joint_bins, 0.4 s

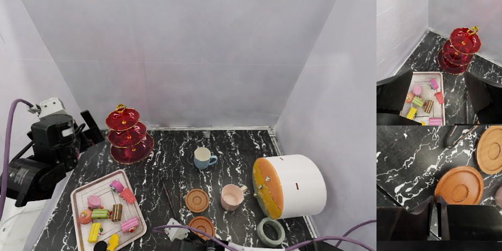R joints 79 79 44 -28 26 13, 123 -48 55, 51 30 -80, 77 -57 29, 7. L joints -14 75 104 -52 -37 -23, 334 309 420, 86 40 -31, 46 -88 13, 94. Camera -52 -33 857, 70 0 -71, 0 -100 0

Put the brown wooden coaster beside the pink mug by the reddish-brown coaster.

127 140 111 148 128 127 0 128 128 128 128 128 128 254
